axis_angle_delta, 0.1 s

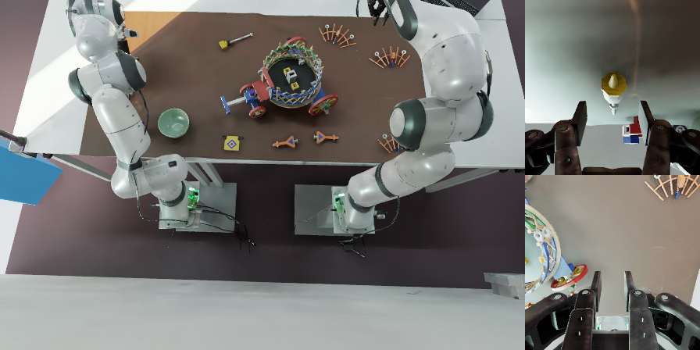R 544 -371 376, -2 -5 -100, 1 -100 5, 26. L 503 660 52, -67 2 -75, -3 -100 0, 54. Camera -219 11 1142, 25 1 -97, 3 -100 0

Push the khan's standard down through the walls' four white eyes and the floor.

right position: 0.0 0.0 0.0; gripper: 2.6
left position: -1.6 -0.1 -1.5; rotation: -0.78 -0.45 0.43 0.1; gripper: 5.4
